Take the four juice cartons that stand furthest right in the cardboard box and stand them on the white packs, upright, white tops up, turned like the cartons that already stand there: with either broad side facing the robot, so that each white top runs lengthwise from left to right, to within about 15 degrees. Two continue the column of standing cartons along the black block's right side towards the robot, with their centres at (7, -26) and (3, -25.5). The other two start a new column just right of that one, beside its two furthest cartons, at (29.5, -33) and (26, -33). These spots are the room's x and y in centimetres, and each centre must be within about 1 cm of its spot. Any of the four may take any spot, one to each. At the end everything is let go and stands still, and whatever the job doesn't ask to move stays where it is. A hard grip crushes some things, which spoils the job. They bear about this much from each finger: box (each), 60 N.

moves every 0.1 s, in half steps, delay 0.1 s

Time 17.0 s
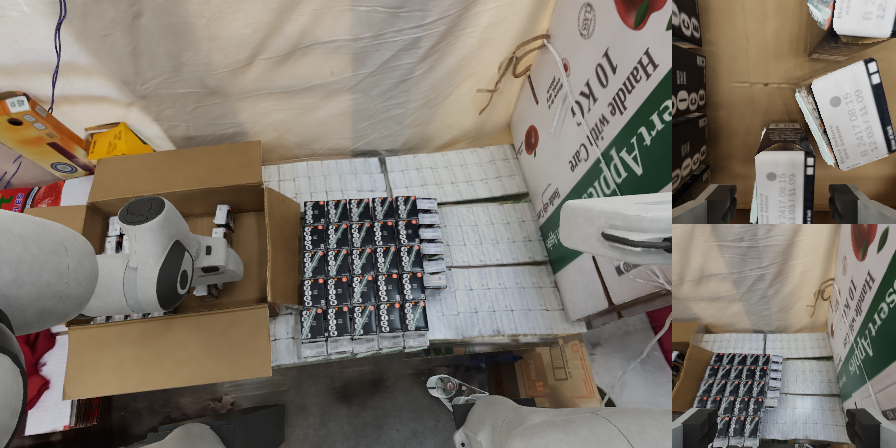C566 R569578289495583555600500508079e590593157 L428702300502598481599500514057e428555247

L502510501
L501508503
L501508503
L501508503
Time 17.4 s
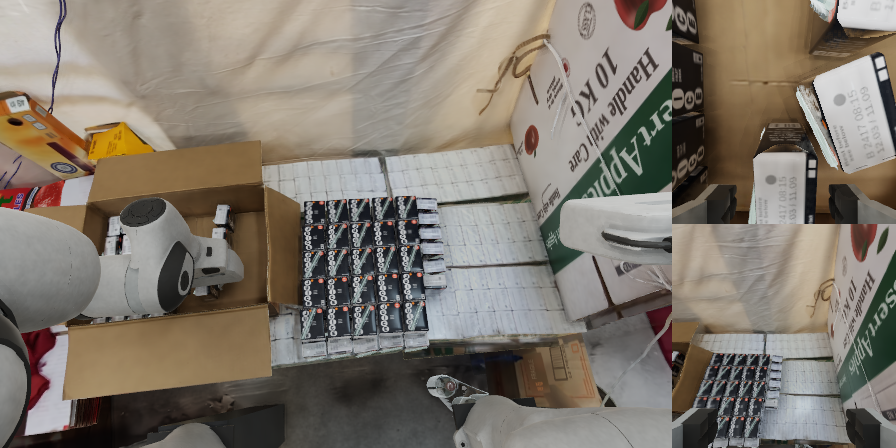C566 R569578289495583555600500508079e590593157 L428703300502598482599500514057e428556248

L502506501
L501506498
L501504498
hold
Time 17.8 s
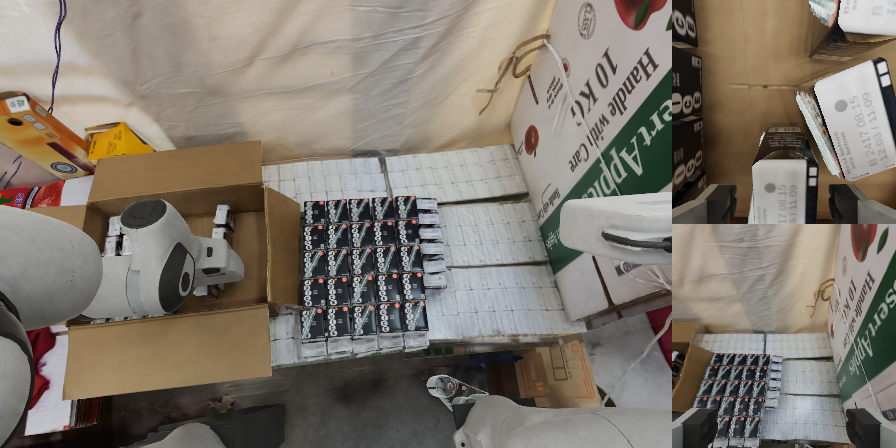C566 R569578289495583555600500508079e590593157 L428704301502598483599500514057e428556249

hold
hold
hold
L501498498500500500495
L501498498500500500495
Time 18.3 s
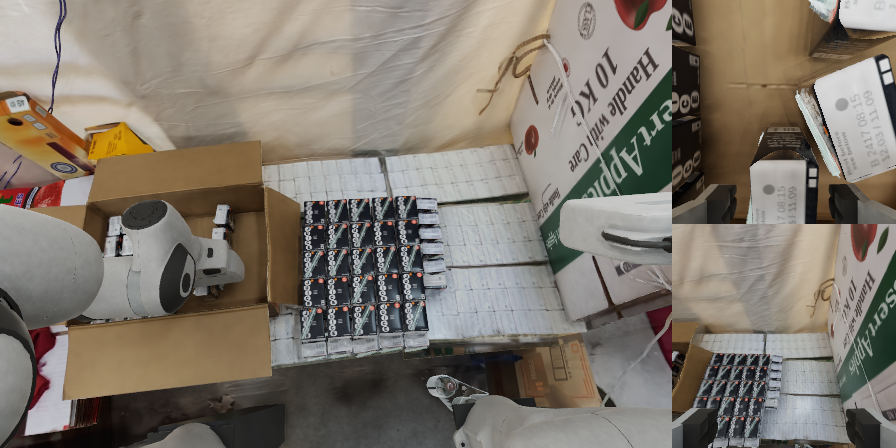C566 R569578289495583555600500508079e590593157 L428704300502598483599500514051e428556249

L500498500500500500494
L500498500500500500494
L500498500500500500494
L500498500500500500494
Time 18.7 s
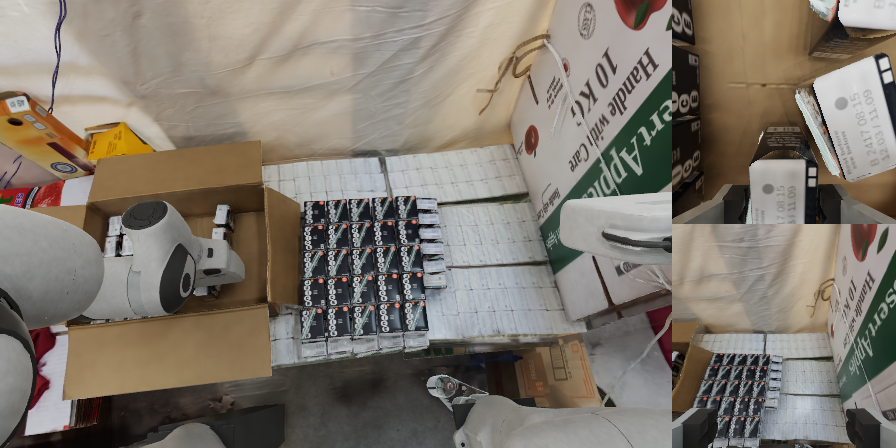C566 R569578289495583555600500508079e590593157 L428704300502598483599500514042e428556249

L500498500500500500494
L500498500500500500494
L498498499500500500494
L498498499500500500495
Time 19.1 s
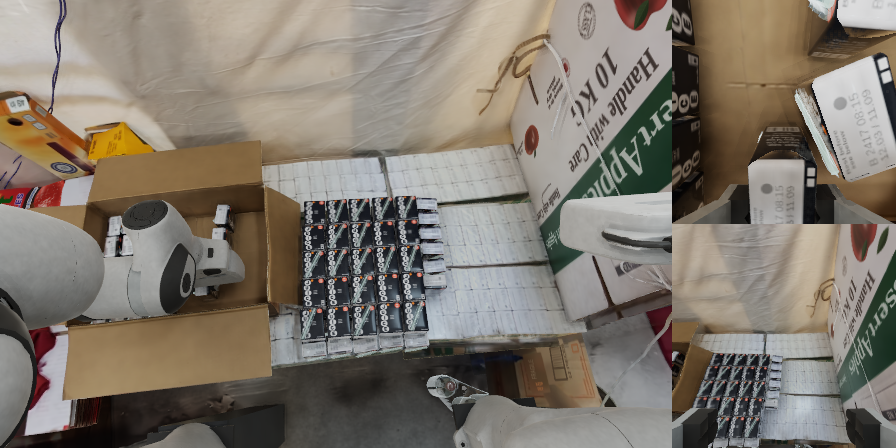C566 R569578289495583555600500508079e590593157 L428704300502598483599500514032e428556249

L498498499500500500494
L498498499500500500495
L498498499500500500495
L497488498500500500507
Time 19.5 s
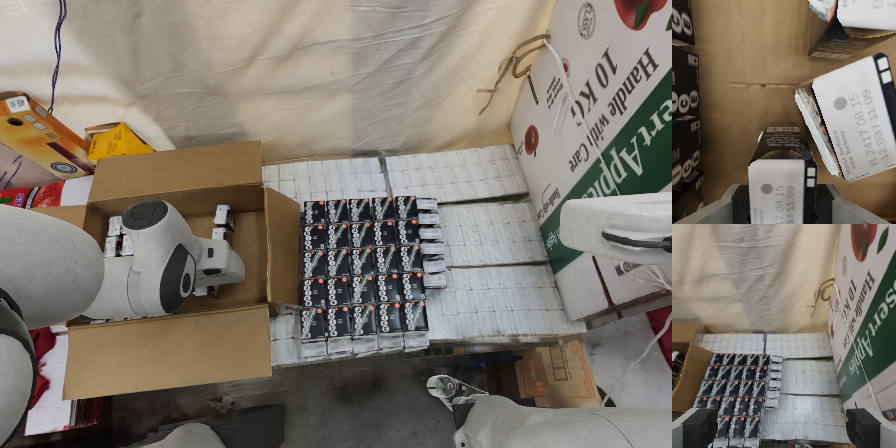C566 R569578289495583555600500508079e590593157 L428704300502598483599500514032e428556249

L495478497
L493466496
L490454494
L488438493
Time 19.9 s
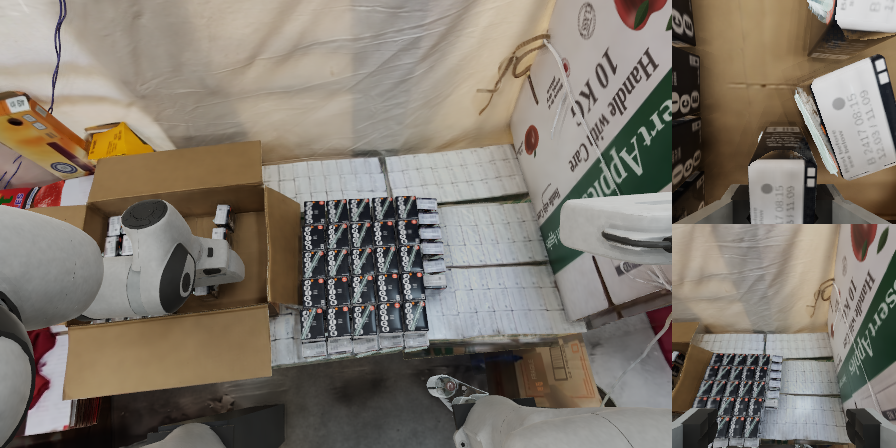C566 R569578289495583555600500508079e590593157 L428703301502598483599500514032e428555247

L486426489500502500500
L485414486500504500500
L486406484503508499500
L487396483503512499500
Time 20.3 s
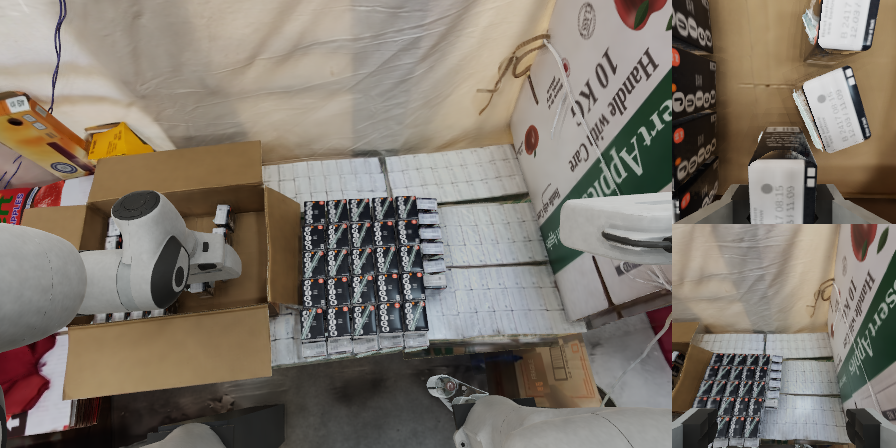C566 R569578289495583555600500508079e590593157 L428694300502598482599500513032e428552237

L490392482506514499500
L495388482506518499500
L500388481506522499500
L519396481506526499500
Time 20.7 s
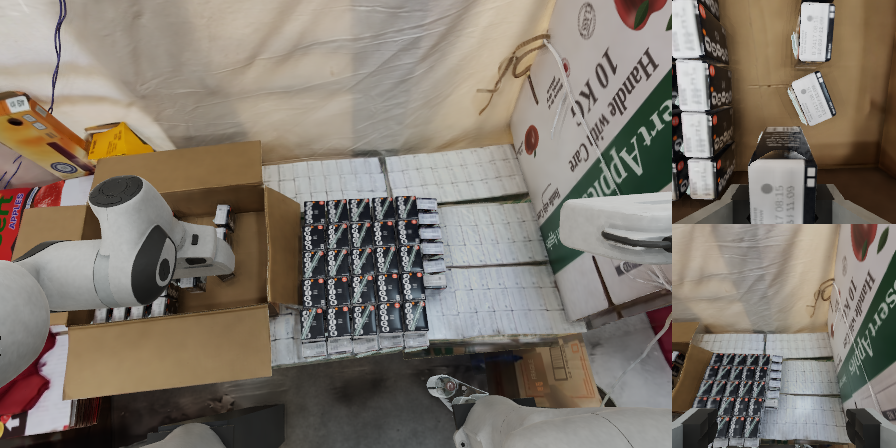C566 R569578289495583555600500508079e590593157 L428680300502599483600499507032e429550222

L536404480507532500500
L558422480510536499500
L573434478510538499500
L583450477508538498500
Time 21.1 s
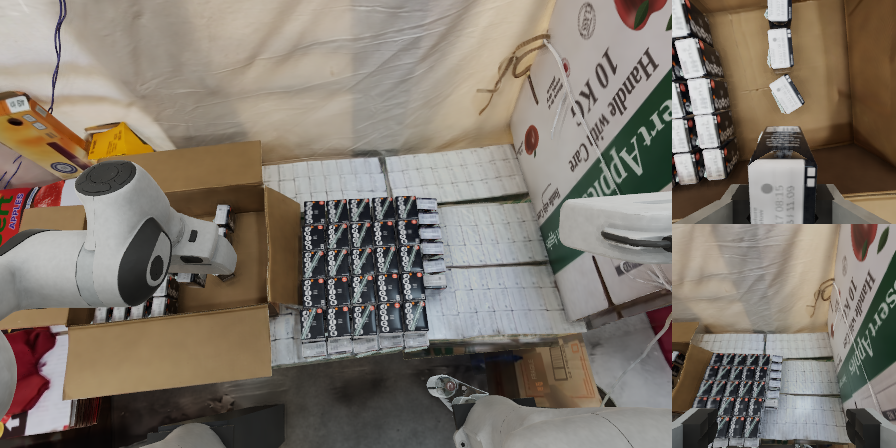C566 R569578289495583555600500508079e590593157 L435668299500599487600498491032e430550208

L586460476507538500500
L587470479507538500500
L586476481507538500500
L586482483507536500500
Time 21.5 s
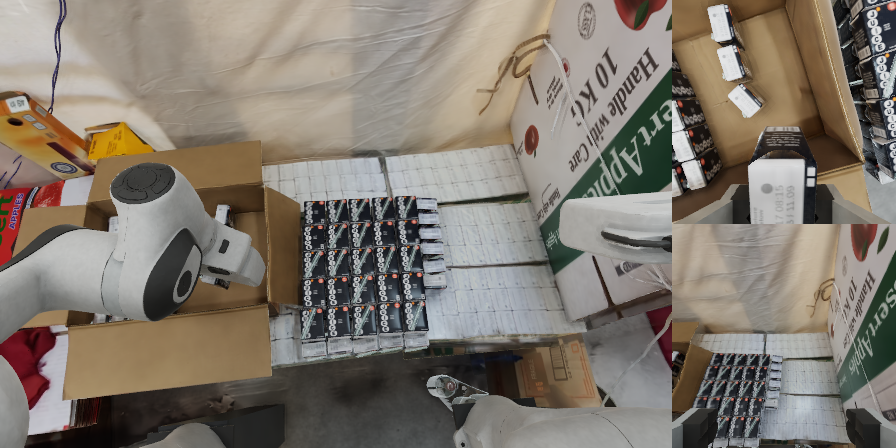C566 R569578289495583555600500508079e590593157 L449665296498600491596499473032e429551202

L585484485507536500500
L587486489509536501500
L588488492509536501500
L590488496509536501500
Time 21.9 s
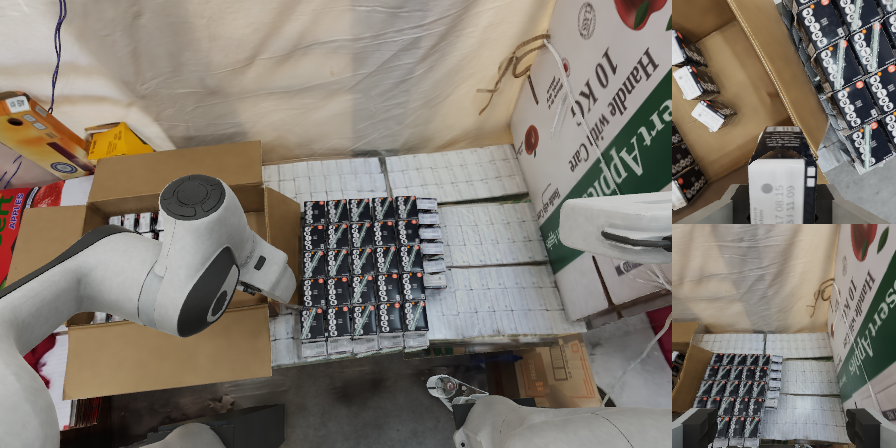C566 R569578289495583555600500508079e590593157 L463664293496600495590501457032e429551201

L593490499507534500500
L594494500507534500500
L597498504504534500500
L600504506503534502500
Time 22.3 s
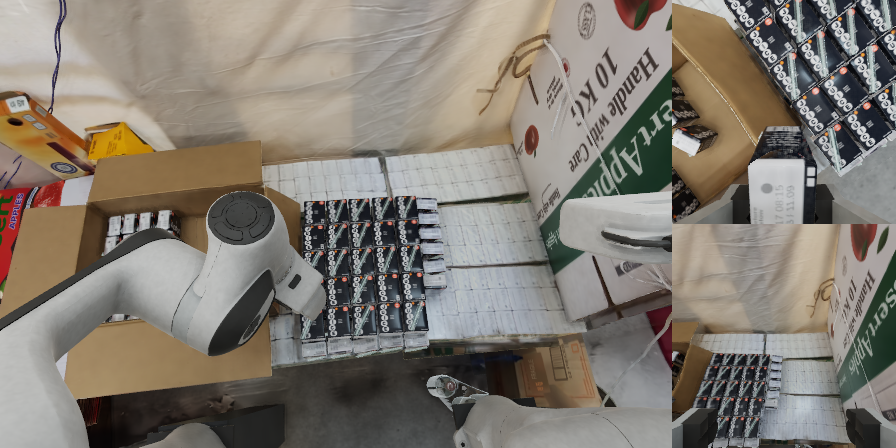C566 R569578289495583555600500508079e590593157 L476663291495600501582505443032e430551201

L602506507502534504500
L602510510502534504500
L602510510503534507500
L601510512505534508500
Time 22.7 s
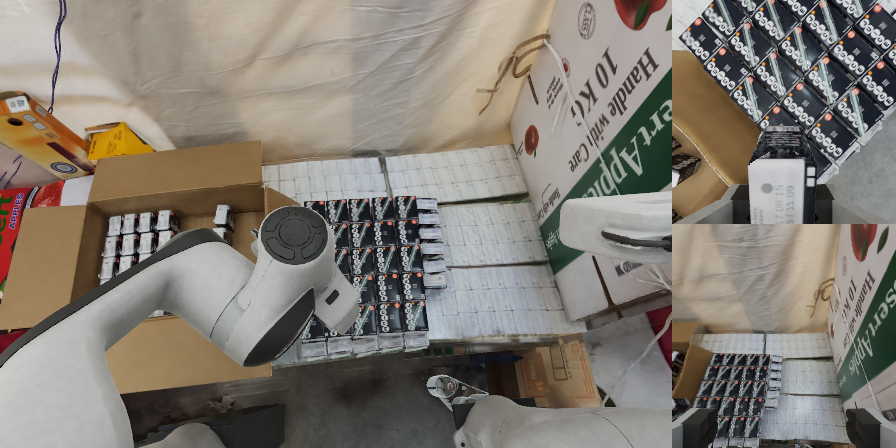C566 R569578289495583555600500508079e590593157 L490663289495600504573506431032e433550205

L600510514505534508500
L602510515506532509500
L602510515505530510500
L603510513505528510500
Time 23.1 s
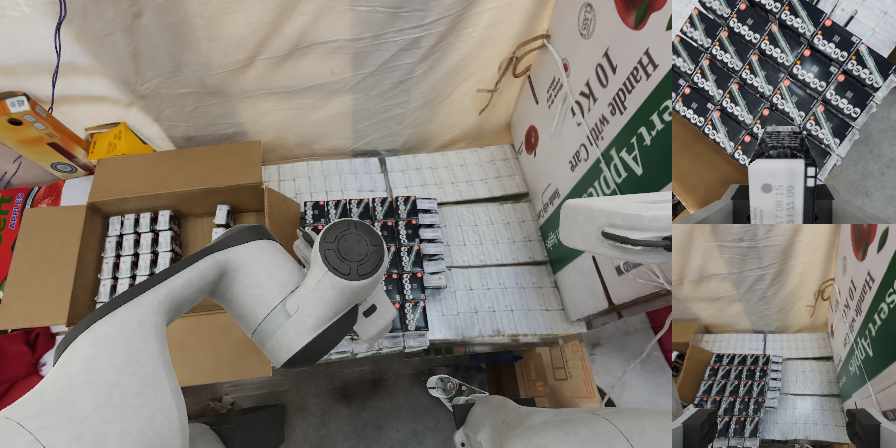C566 R569578289495583555600500508079e590593157 L504663288493599508560510420032e437550212

L606510512505526510500
L606512512505526510500
L604512511507524511500
L603512513507524511500
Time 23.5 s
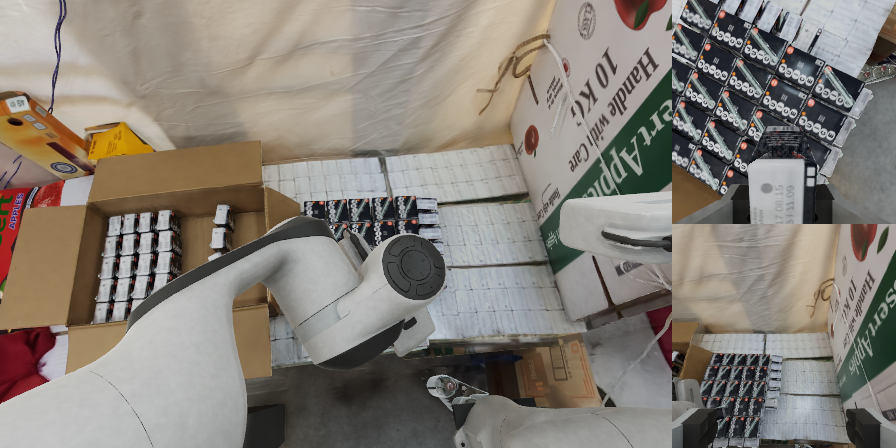C566 R569578289495583555600500508079e590593157 L519664286492599512547515413032e442551221

L603512513506524513500
L603512513506524513500
L604512516506522513500
L604516516506522513500
